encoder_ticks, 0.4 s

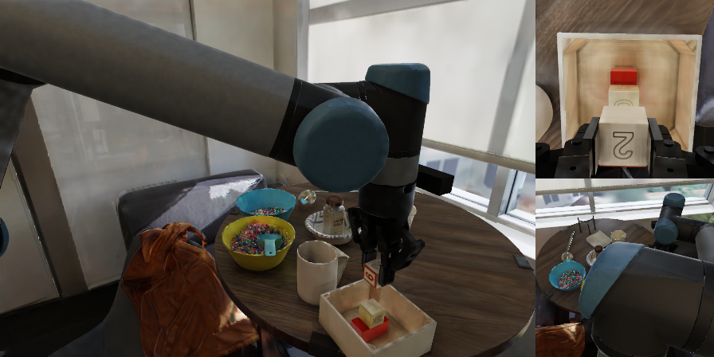R joints -236 -56 77 -111 -90 -27, 509 -505 142, 0 -1 -100, -48 -88 1, 28. Camera 81 -611 461, 75 55 -37, 59 -81 -3
-632,1406,2925,784,1022,1745,28

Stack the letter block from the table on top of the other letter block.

-632,1442,2961,716,1023,1745,0
